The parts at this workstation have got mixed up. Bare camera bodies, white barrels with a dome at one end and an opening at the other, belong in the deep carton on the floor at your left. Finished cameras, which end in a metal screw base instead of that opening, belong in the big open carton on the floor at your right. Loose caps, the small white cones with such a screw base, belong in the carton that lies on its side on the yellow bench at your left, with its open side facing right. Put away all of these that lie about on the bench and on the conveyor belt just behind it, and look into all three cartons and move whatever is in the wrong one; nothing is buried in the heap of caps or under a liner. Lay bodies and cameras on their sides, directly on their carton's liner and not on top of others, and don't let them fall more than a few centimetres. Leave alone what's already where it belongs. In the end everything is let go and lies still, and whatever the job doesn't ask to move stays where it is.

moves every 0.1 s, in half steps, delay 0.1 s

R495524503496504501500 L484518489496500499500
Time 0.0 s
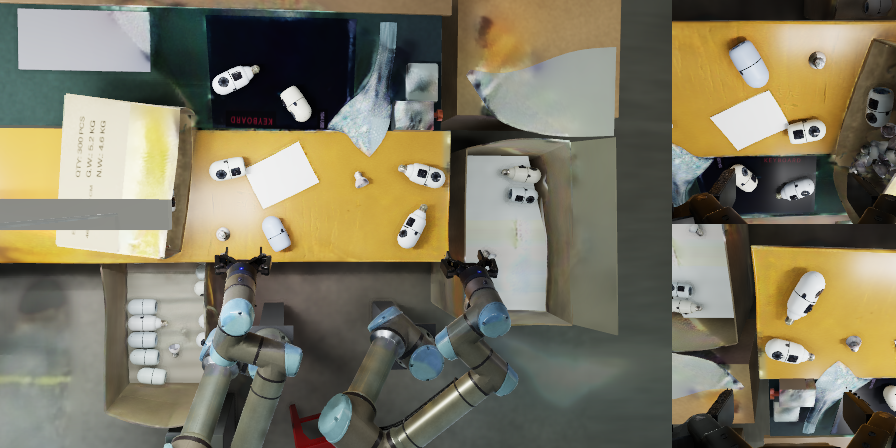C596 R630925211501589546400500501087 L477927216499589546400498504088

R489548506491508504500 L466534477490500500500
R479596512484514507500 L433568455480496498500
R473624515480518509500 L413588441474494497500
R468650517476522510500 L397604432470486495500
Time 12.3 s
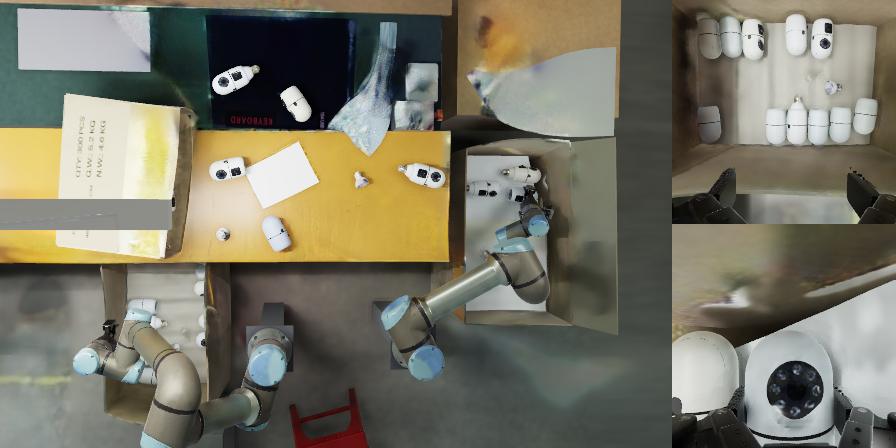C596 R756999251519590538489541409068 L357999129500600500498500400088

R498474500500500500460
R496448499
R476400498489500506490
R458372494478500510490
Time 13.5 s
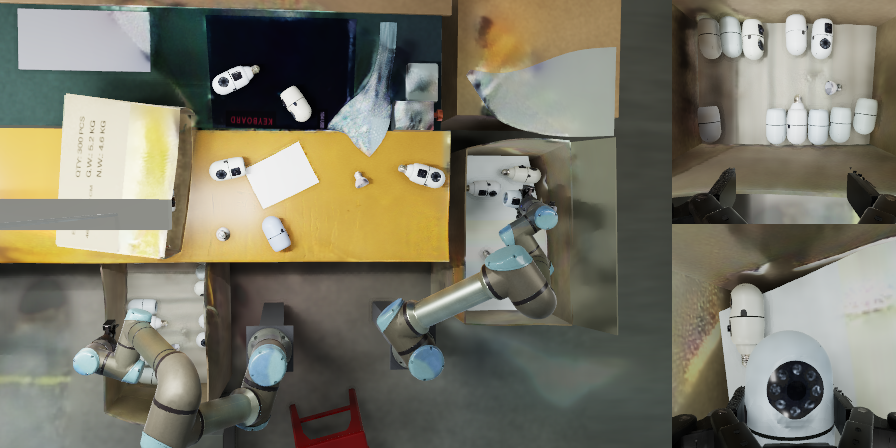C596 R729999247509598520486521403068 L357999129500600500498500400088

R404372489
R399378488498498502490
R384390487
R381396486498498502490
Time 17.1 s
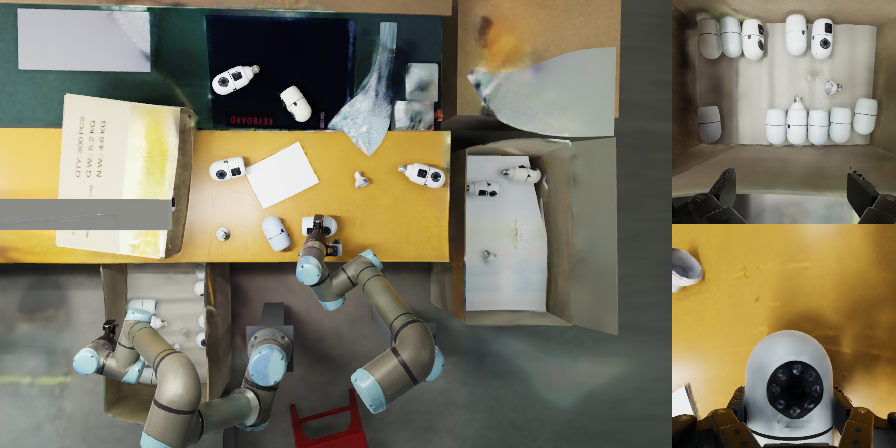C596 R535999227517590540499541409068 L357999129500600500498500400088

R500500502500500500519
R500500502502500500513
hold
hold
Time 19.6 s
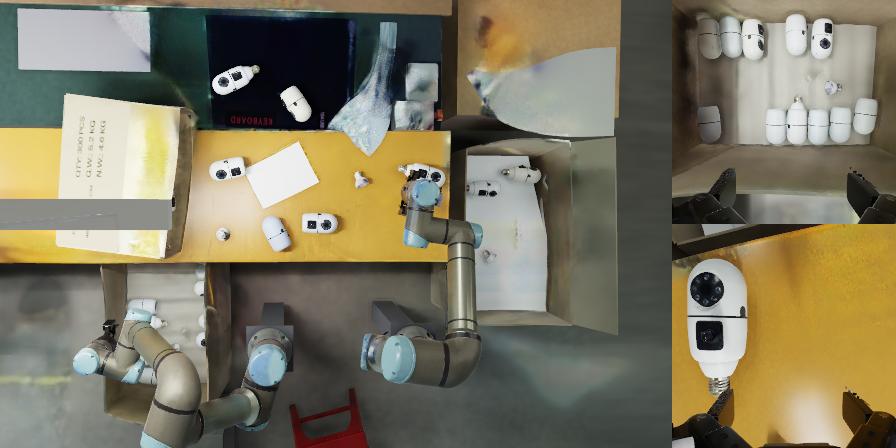C596 R607999255500600501472501404087 L357999129500600500498500400088

R610522563
R585518546
R541508522
R519504510
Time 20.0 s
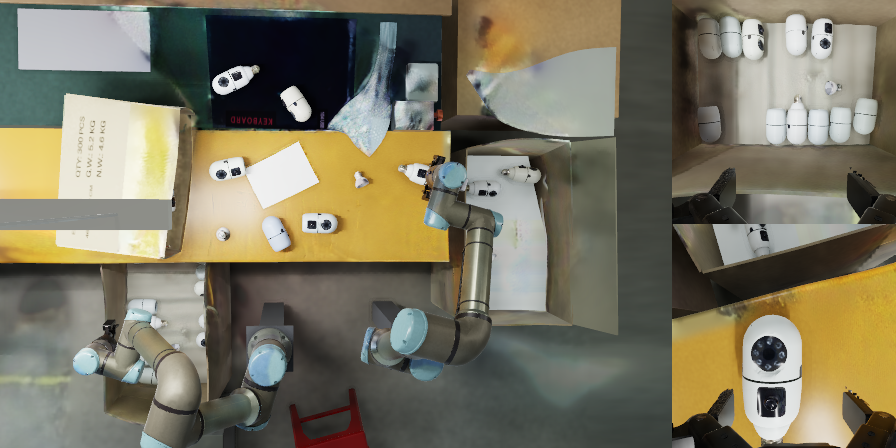C596 R626999265501600500472500404087 L357999129500600500498500400088

hold
hold
R507524505
R515550509
R513582506
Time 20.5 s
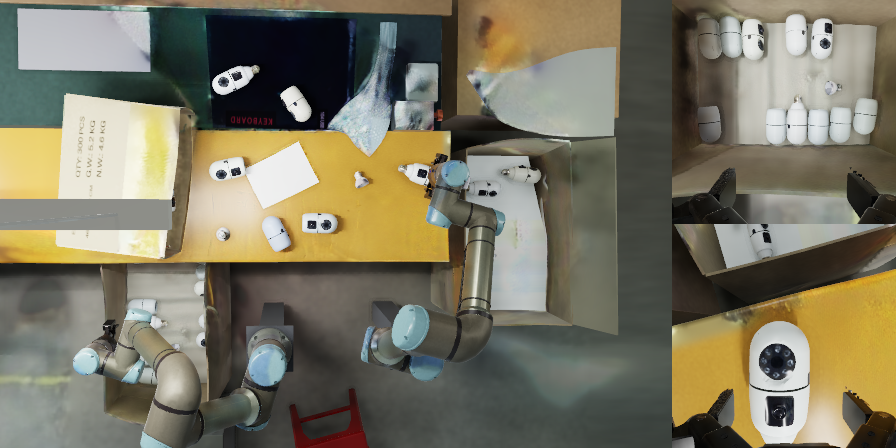C596 R627999267501600500472500404087 L357999129500600500498500400088

R510592502
R502576500
R502552500
R502526500
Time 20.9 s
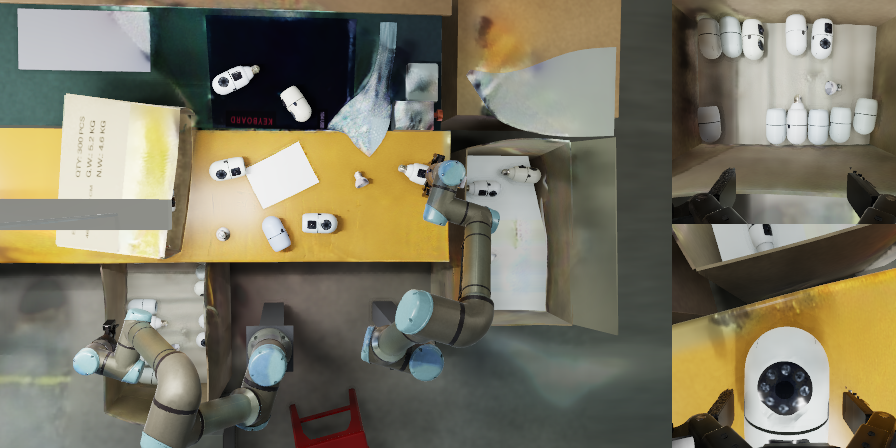C596 R628999267501600500472500404087 L357999129500600500498500400088

R502516498
R502504498
hold
R502500498500502500460
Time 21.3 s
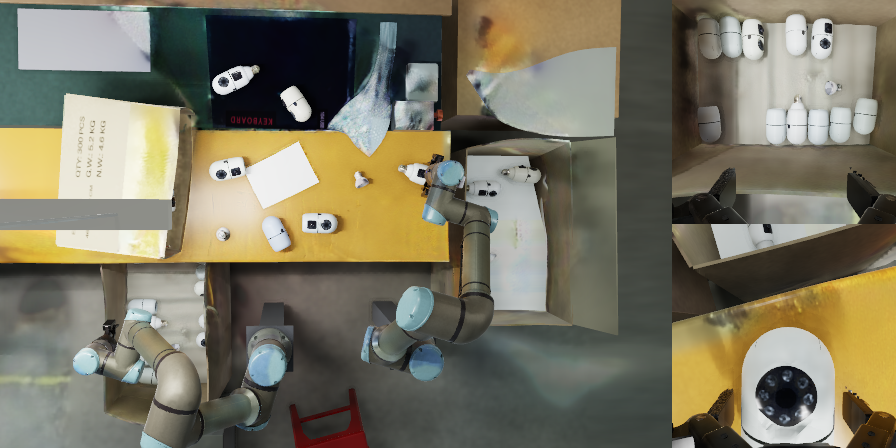C596 R628999267501600500472500404087 L357999129500600500498500400088

R502498500500502500460
R502498500500502500460
R500498500500500500460
R500498500500500500460
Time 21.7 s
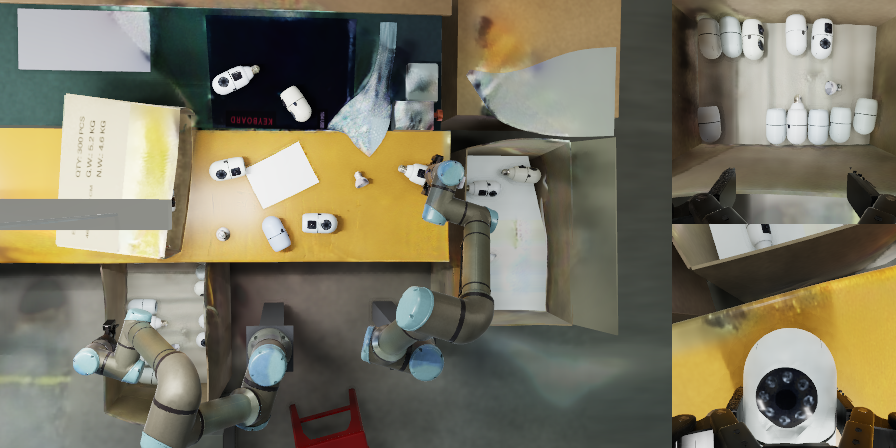C596 R628999267501600500471500404069 L357999129500600500498500400088

R500498500500500500460
R502470500
R504442501
R538418491
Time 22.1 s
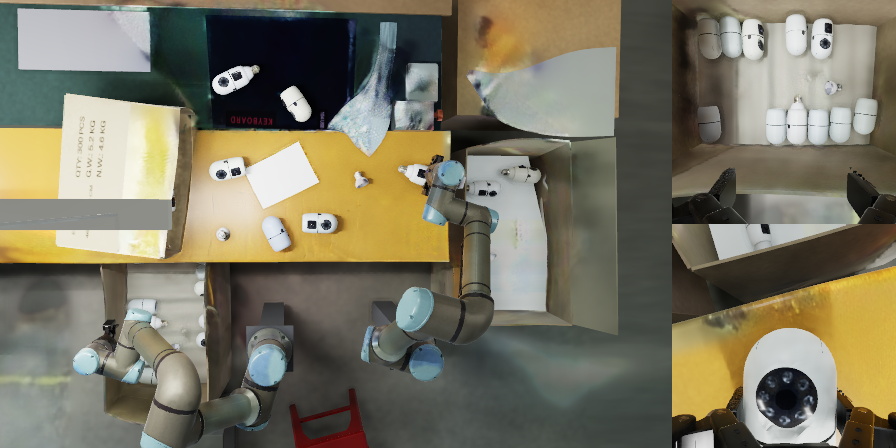C596 R629999267501600500471500404069 L357999129500600500498500400088

R571418478
R618442465
R638470458500498500490
R649520452500492500490
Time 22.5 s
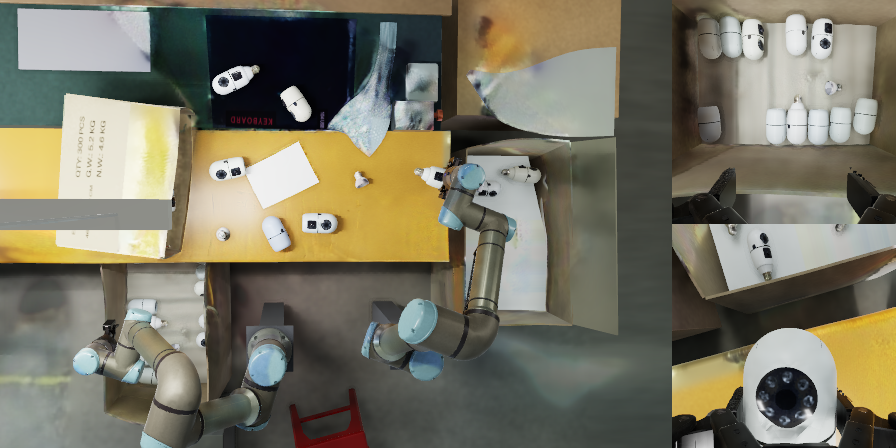C596 R643999263501600500471500404069 L357999129500600500498500400088

R643548451500488500490
R633582453500484500490
R626594454500482502490
R618608455500482502490
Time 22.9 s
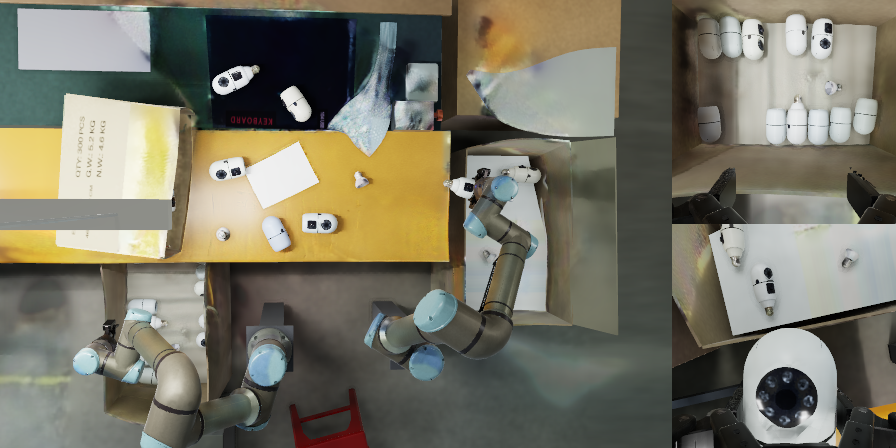C596 R669999254501600500479500402069 L357999129500600500498500400088

R616610456500482502490
R610618457500484500490
R606620456500484500490
R600626455500488500490
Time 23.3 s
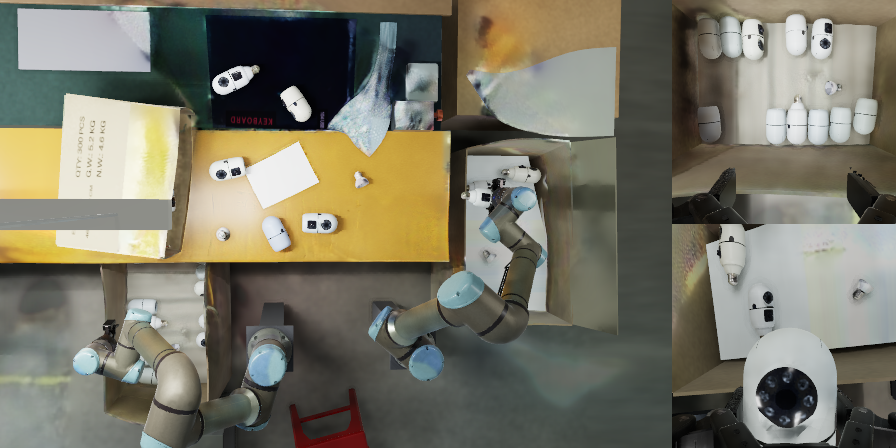C596 R690999247500600501489501401069 L357999129500600500498500400088

R595628456500492502490
R581638460500502500490
R568646462500510500490
R552654463498510500490
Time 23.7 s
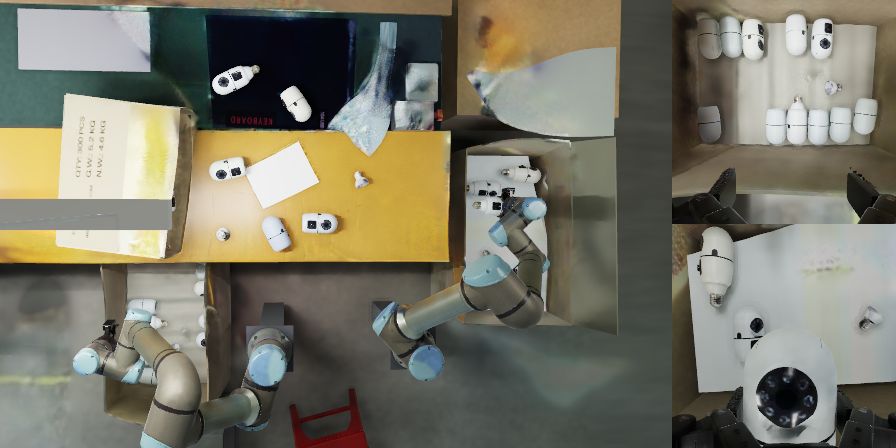C596 R706999239500600501492501400069 L357999129500600500498500400088

R545656464500506502490
R537660466500498500490
R534662468500492500490
R532662471498488500490
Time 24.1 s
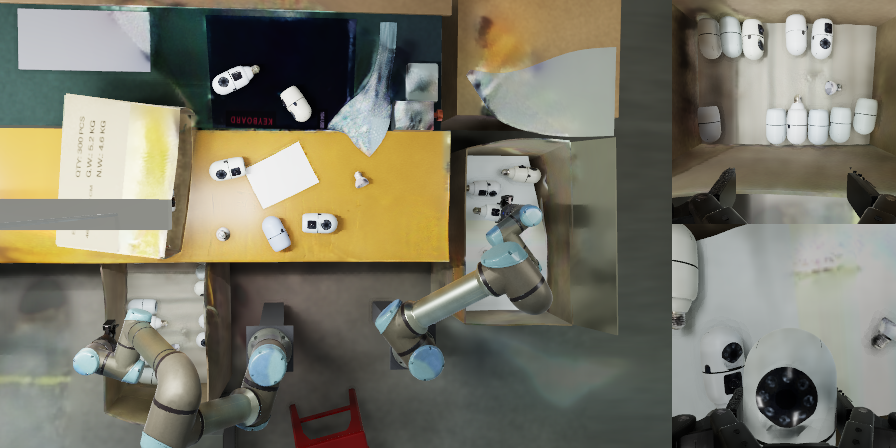C596 R715999233500600501490501401069 L357999129500600500498500400088

R530662469500486502490
R521646475500488500490
R513632484500492500490
R503588494
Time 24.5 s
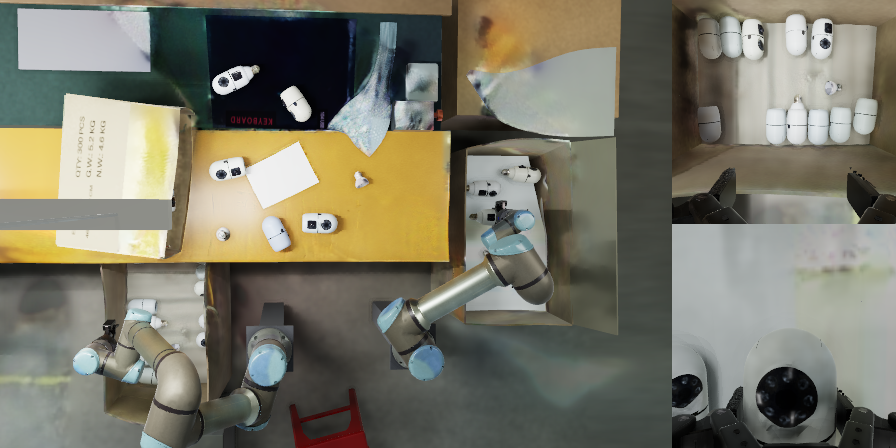C596 R720999228500600500498500400069 L357999129500600500498500400088

R501558496
R498524498
R498516498
R498506498500500500519
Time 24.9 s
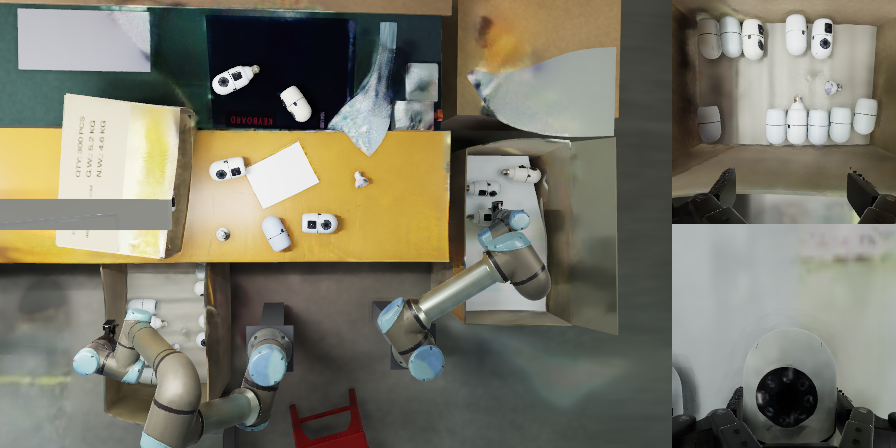C596 R721999228501600500498500400069 L357999129500600500498500400088

R498504498500500500519
R498502500500500500519
R496502499500500502512
R496502499
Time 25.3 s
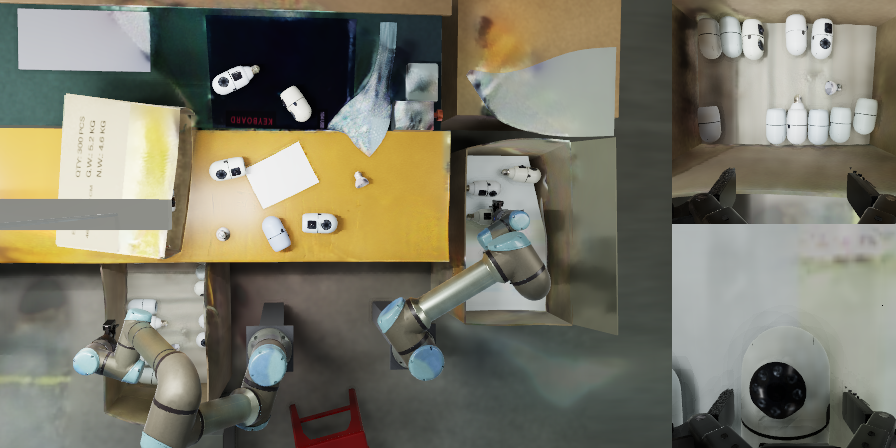C596 R721999228501600500498500400087 L357999129500600500498500400088

hold
hold
hold
R500476500 L505526497500500500495
R500450500 L511554494500500500495
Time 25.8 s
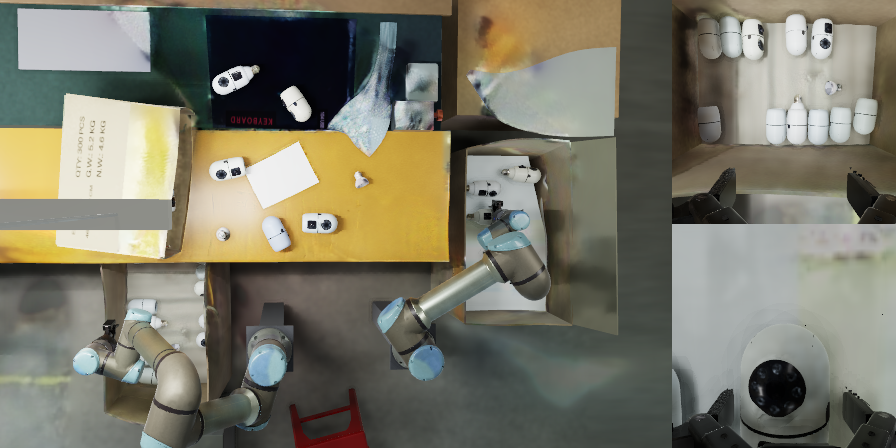C596 R720999228500600500498500400087 L357999129500600500498500400088

R499398494 L523606486500500500484
R500366490 L530636483500500500488
R497344473 L535660478500500500480
R495346462 L534660480500502500489
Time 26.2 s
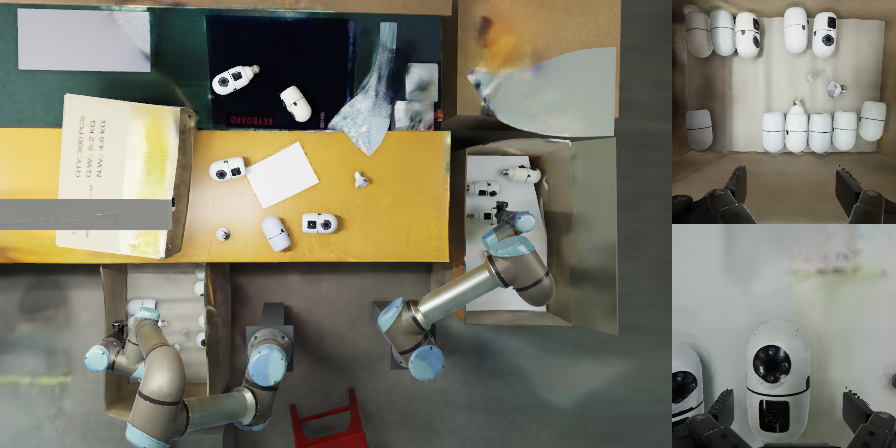C596 R720999226500600500498500400087 L361999127500600500498500400072

R493348452 L535662478500502500484
R493348452 L535660478498502500492
R489350449 L531660477498502500489
R487350447 L530660479500502500495
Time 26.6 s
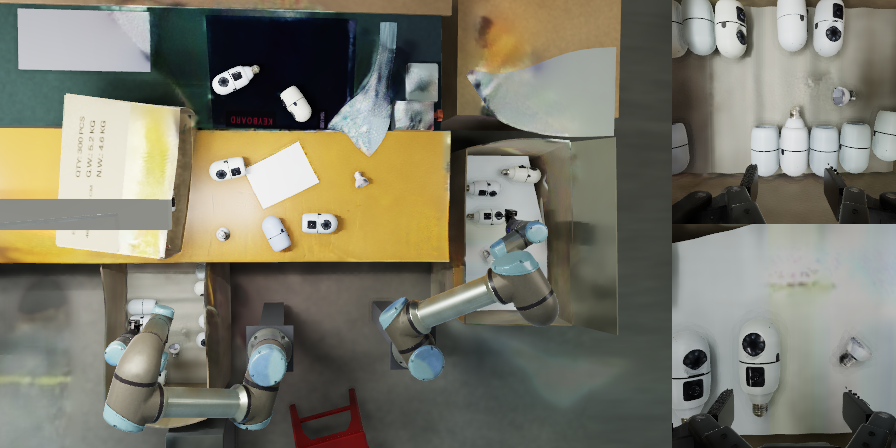C596 R718999218500600500498500400087 L367999123500600500497500400056

R483352446 L530662479500500500495
R483350446 L532660479
R481352446 L531660477
R482352444 L531658477
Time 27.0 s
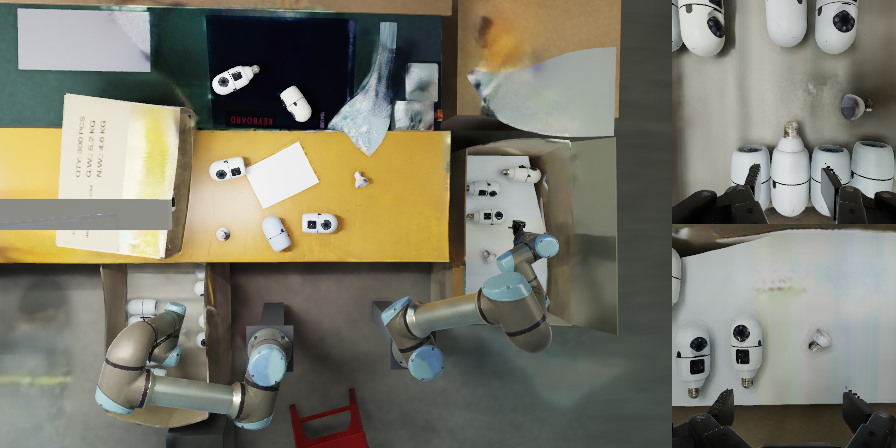C596 R715999208500600500498500400087 L372999120500600500497500400051

R480354443 L524628482
R480356443 L519596487
R484386452 L507546493
R488414463 L503520496
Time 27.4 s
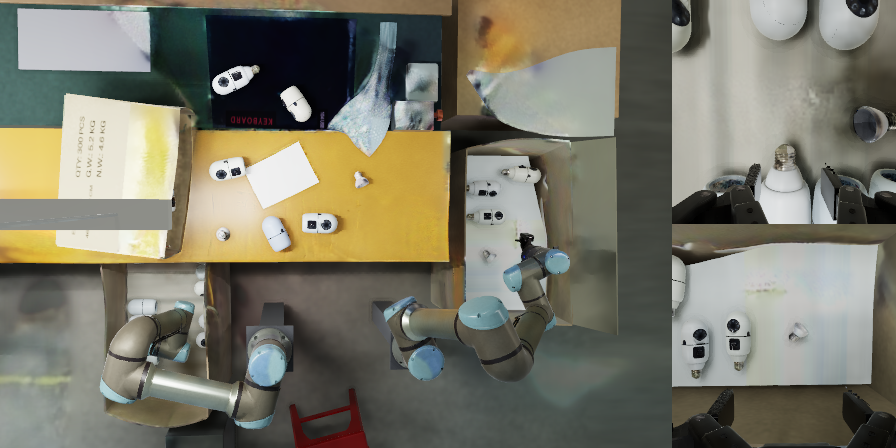C596 R712999198500600500498500400087 L376999116500600500497500400051

R493458480
R495480493
hold
hold
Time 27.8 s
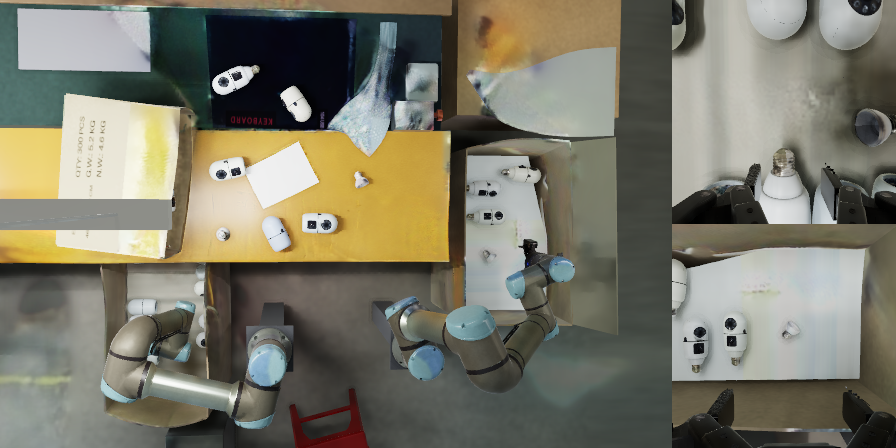C596 R711999194500600500498500400087 L377999116500600500497500400051

hold
L496526501
L493554503
L497586504
L502594502
L504576501
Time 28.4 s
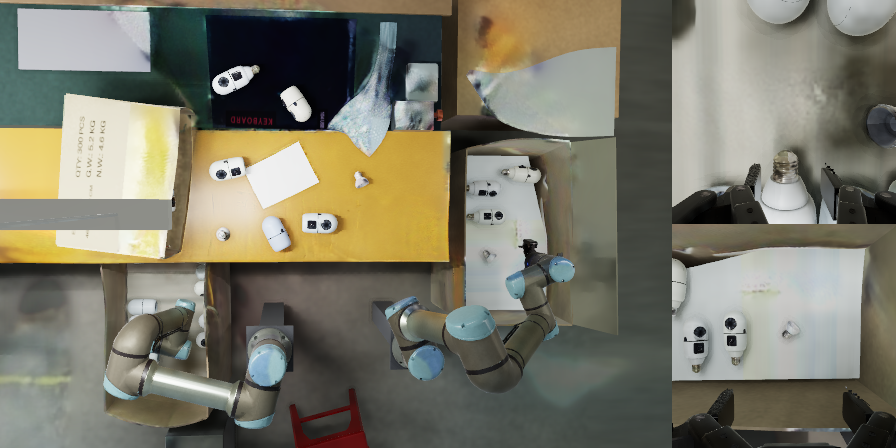C596 R711999194500600500498500400087 L375999117500600500497500400051

L504554501
L504526501
L504516501
L504504501500500498495
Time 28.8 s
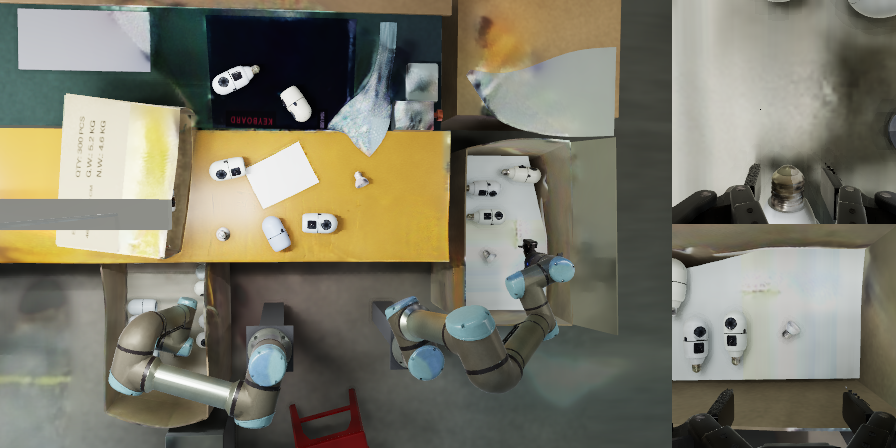C596 R711999194500600500498500400087 L375999117500600500497500400051

L504504501500500498495
L502502500500500498460
L500498500500500500460
L502498498500500500460
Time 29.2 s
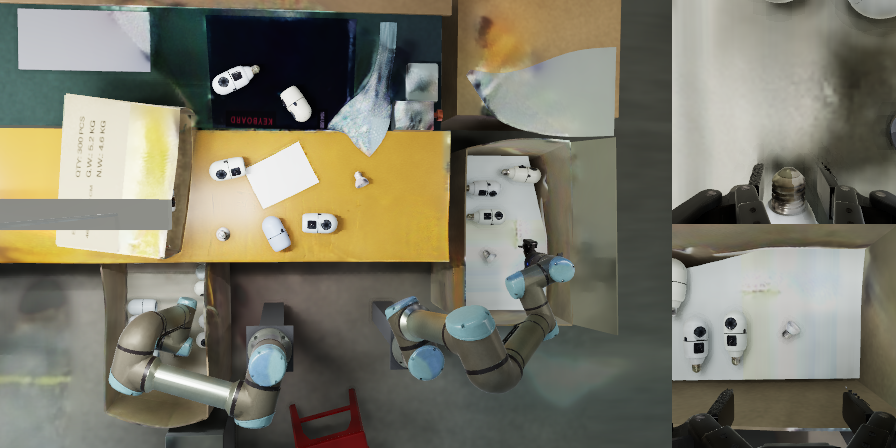C596 R711999194500600500498500400087 L376999117500600500497500400038

L500498500500500500470
L498500500500500500474
L498500500500500500474
L498500500500500500474
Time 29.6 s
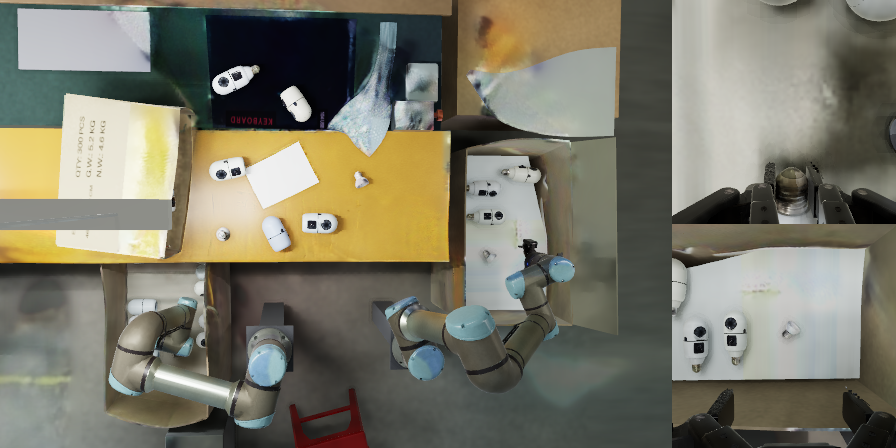C596 R711999194500600500498500400087 L376999117500600500497500400027

L500476500
L502452500
L508418501
L512404500
L518410501
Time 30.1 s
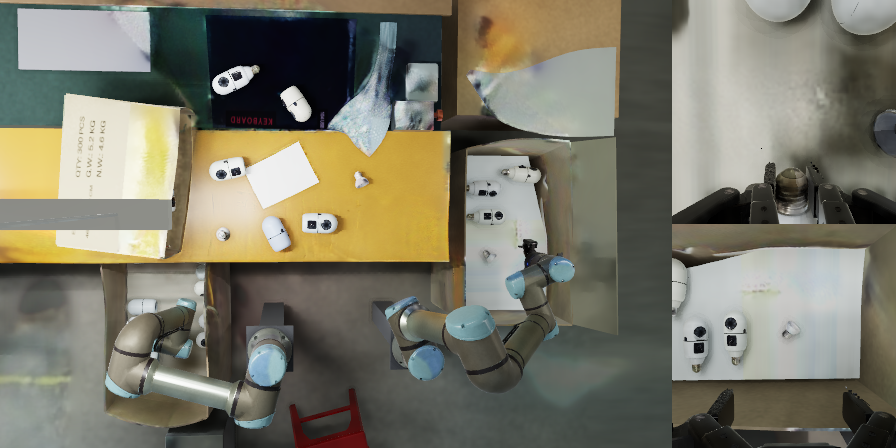C596 R711999194500600500498500400087 L377999117501600500497500400027

L518426501
L512460502
L504482501
hold
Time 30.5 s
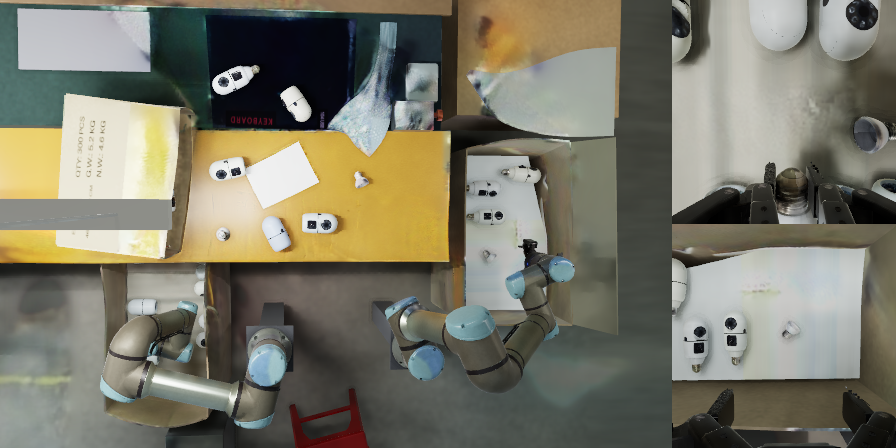C596 R711999194500600500498500400087 L379999117501600500497500400027

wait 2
L503474494500514500490
L504450489500528500490
L509398485500552500490
L510368488500566500490
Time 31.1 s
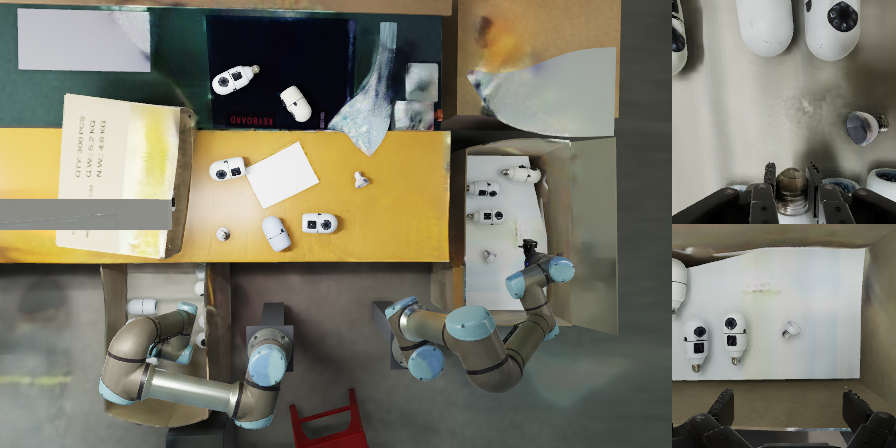C596 R711999194500600500498500400087 L380999116501600500486500401027

L514340501500574500490
L514340511500570500490
L516342523500564500490
L517344530500560500490
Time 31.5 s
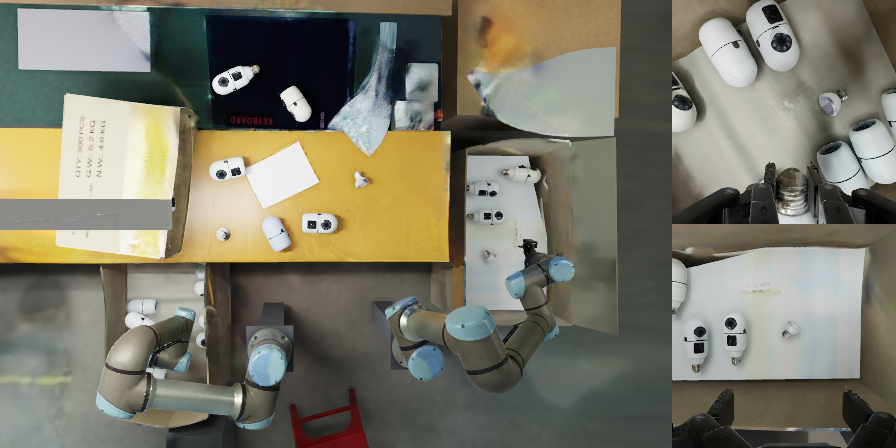C596 R711999194500600500498500400087 L382999116500600500445500416027

L517346538500556500490
L519346542500554500490
L520348546500552500490
L522348549500552500490
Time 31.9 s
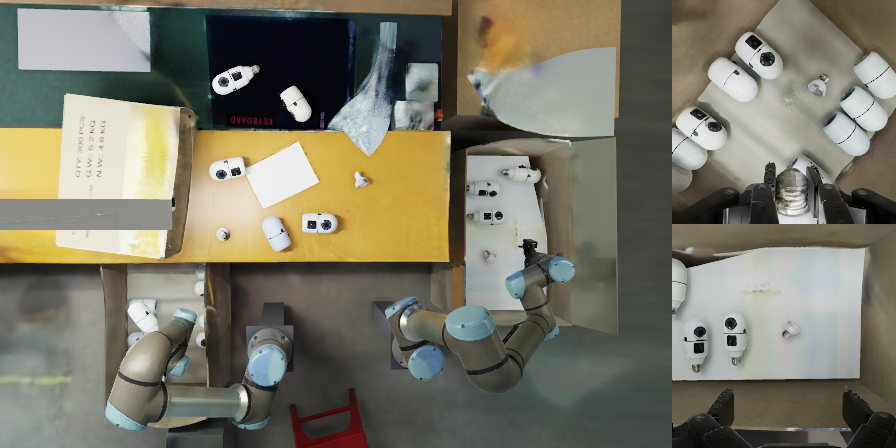C596 R711999194500600500498500400087 L385999123500600500419500441027

L525352553500548500490
L530354556500546500490
L541358562502542500490
L549360564502540500490
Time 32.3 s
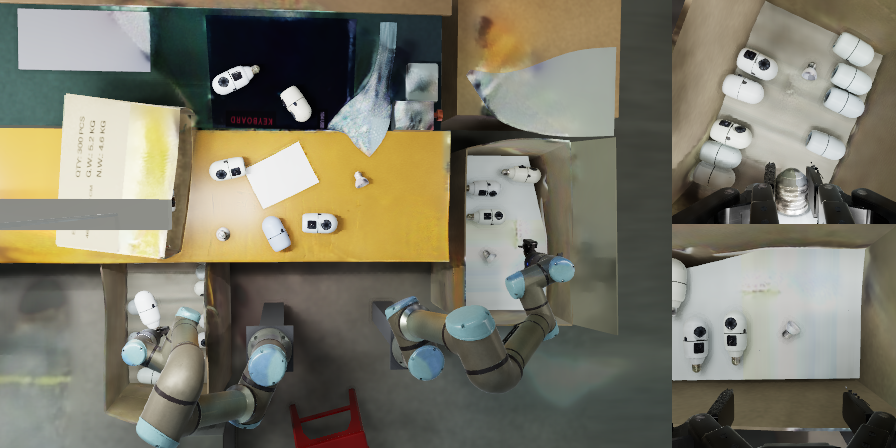C596 R711999194500600500498500400087 L390999133500600499405500468027

L561368568500536500490
L569374569500532500490
L580384572500528500490
L588390573500522500490
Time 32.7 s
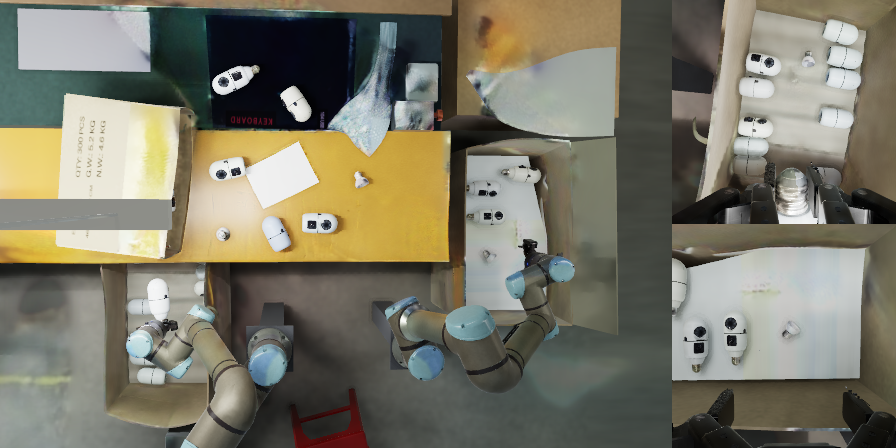C596 R711999194500600500498500400087 L401999145500600500401500489027

L600402575500518500490
L606408576500514500490
L614422576500508500490
L620428579
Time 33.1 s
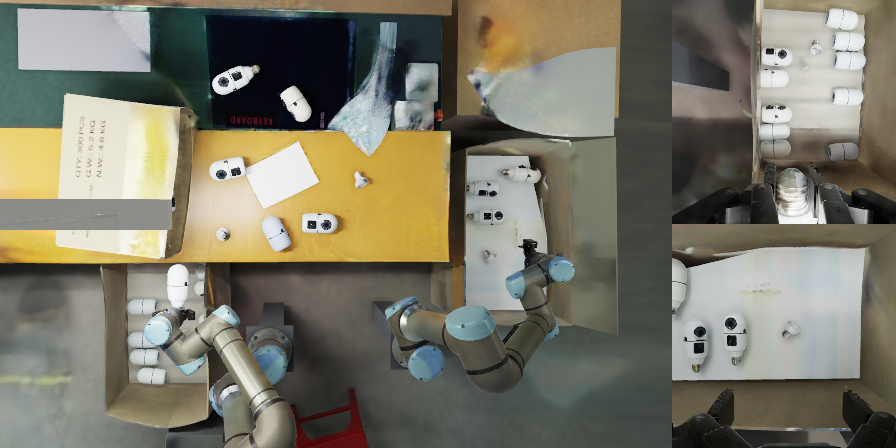C596 R711999194500600500498500400087 L419999159500600500400500500027

L626438578
L629444574
L633452573
L635456572
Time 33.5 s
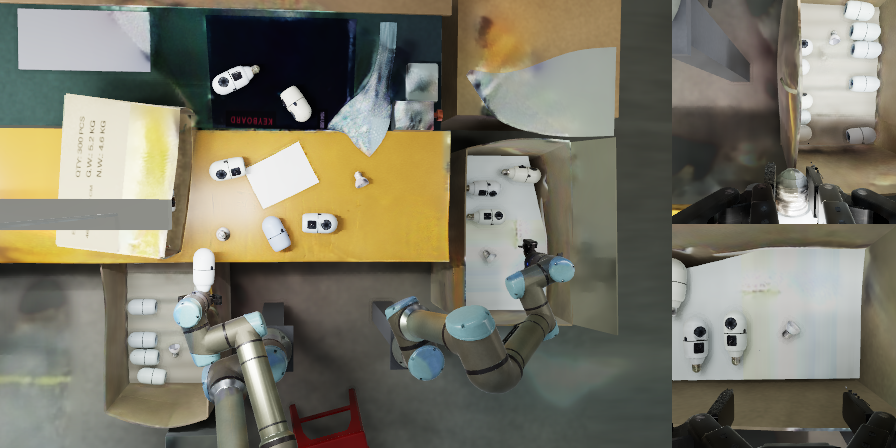C596 R711999194500600500498500400087 L441999173500600499400500501027

L640464568
L642468567
L645476563
L647482562
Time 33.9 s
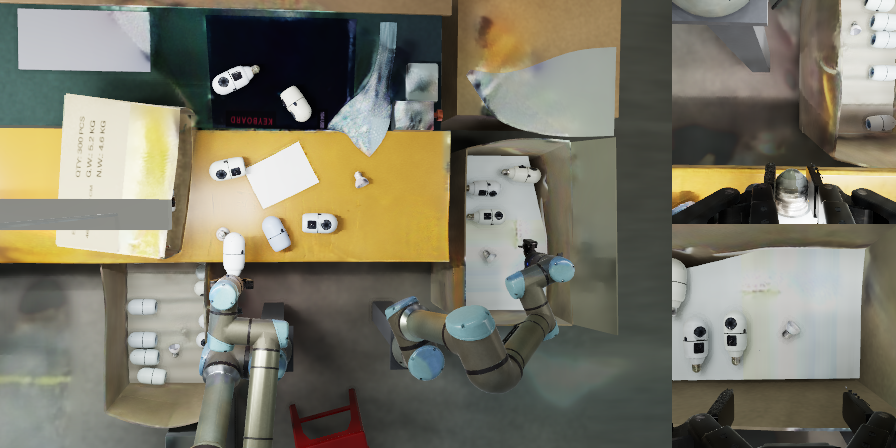C596 R711999194500600500498500400087 L467994185500600500400500501027

L648492556
L651498552
L652506548
L654510547
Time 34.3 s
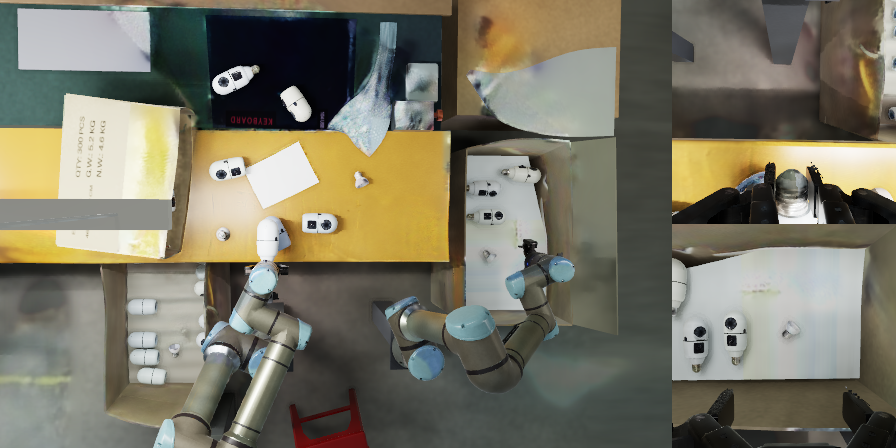C596 R711999194500600500498500400087 L494993195500600500400500501027

L653516542
L654518538
L655520532
L657520531
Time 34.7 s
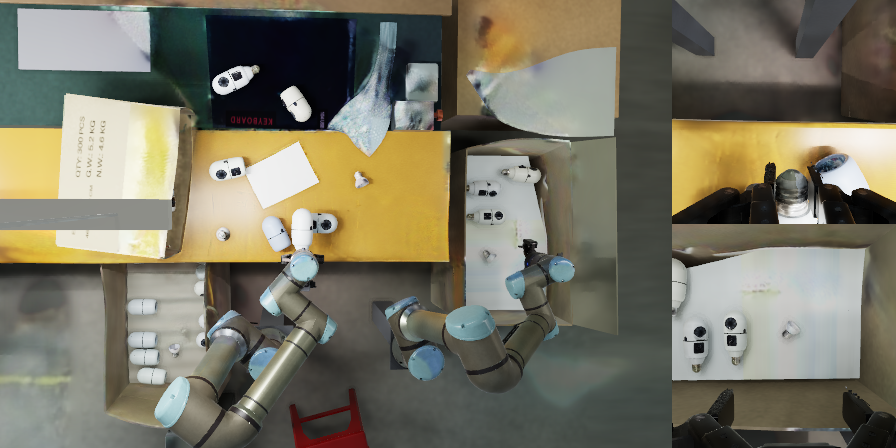C596 R711999194500600500498500400087 L522995203500600500400500501027

L656522525
L656524523
L656526512
L655528508
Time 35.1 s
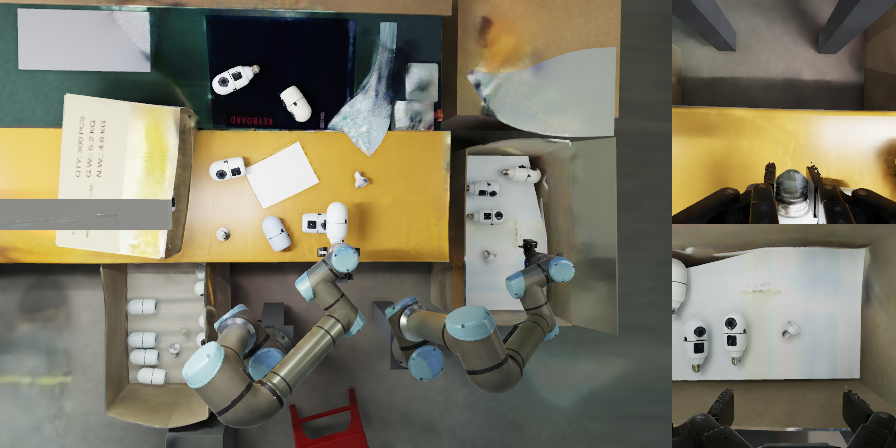C596 R711999194500600500498500400087 L550999208500600500400500501027

L624524500
L592520498
L543510496
L519504497
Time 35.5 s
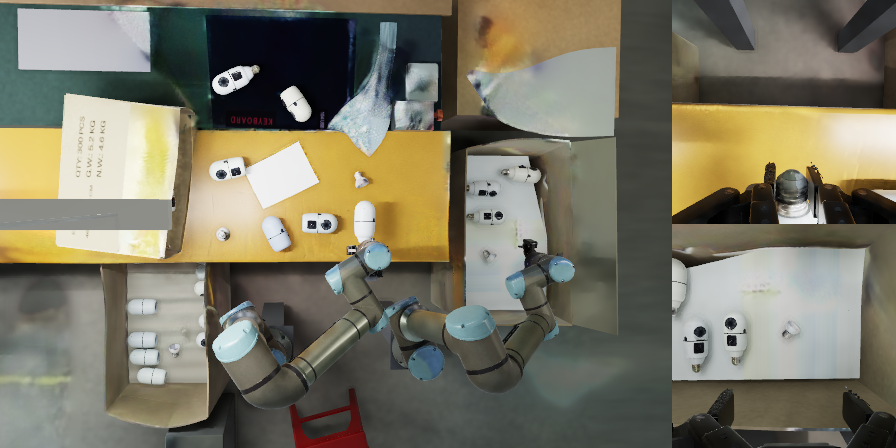C596 R711999194500600500498500400087 L571999208500600500400500501027

hold
hold
L500524500
L500548500
L500578500
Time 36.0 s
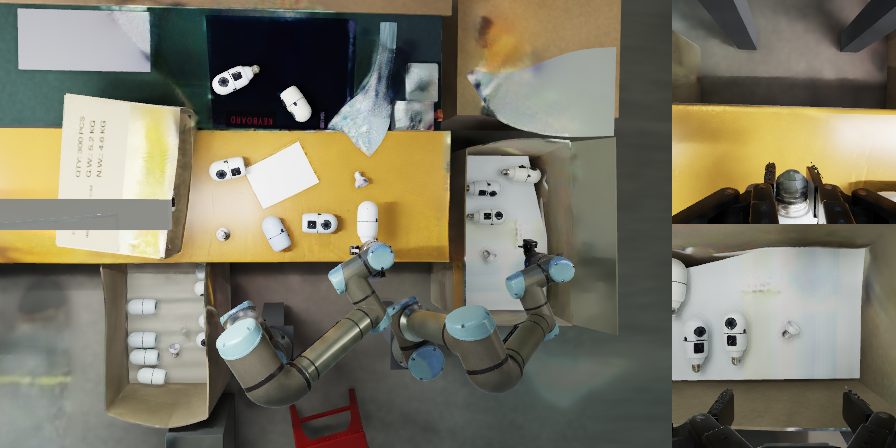C596 R711999194500600500498500400087 L572999208500600500400500501027

L498588500
L498572500
L498550500
L498522500
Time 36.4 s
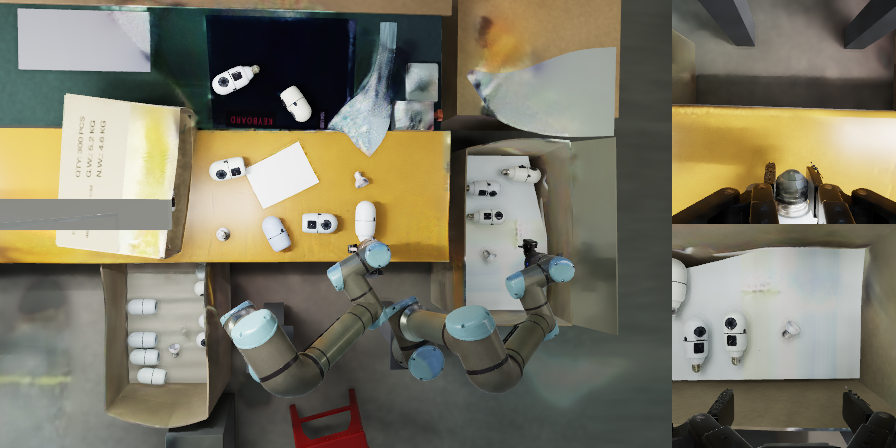C596 R711999194500600500498500400087 L572999208500600500400500501027

L498514500
L498504500500502500520
L498502500500502500520
L498502500500500500520
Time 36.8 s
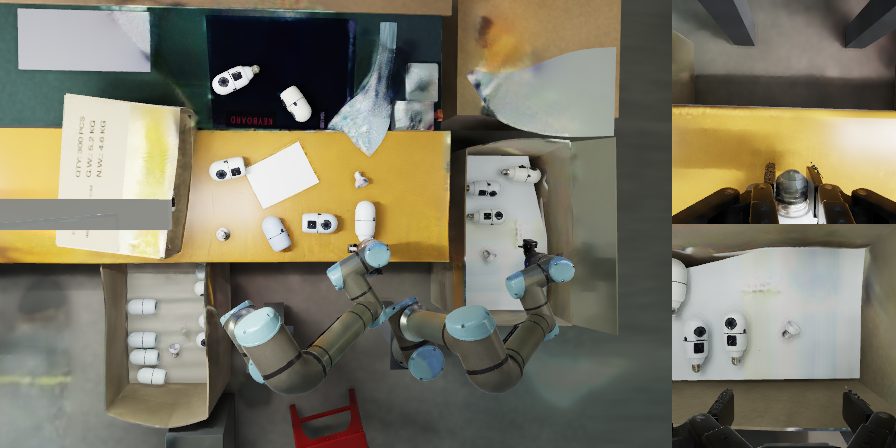C596 R711999194500600500498500400087 L572999208500600500400500502030

L498502498500500500514
hold
hold
hold
